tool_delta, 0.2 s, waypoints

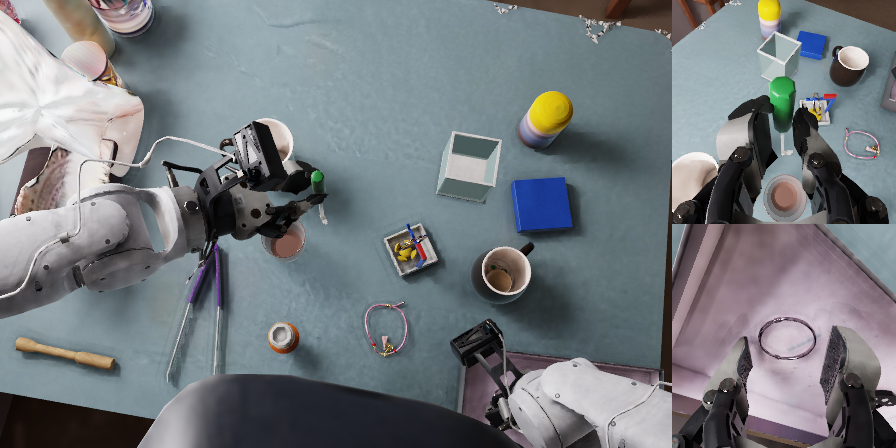R 258 1024 -25, 0 100 0, 86 0 51, 57. L -28 791 233, 87 36 33, 36 -3 -93, 14. Camera 1039, 0 97 23, 100 0 0

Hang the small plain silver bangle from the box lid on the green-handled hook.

R500500500500500500501 L500500500500500500486
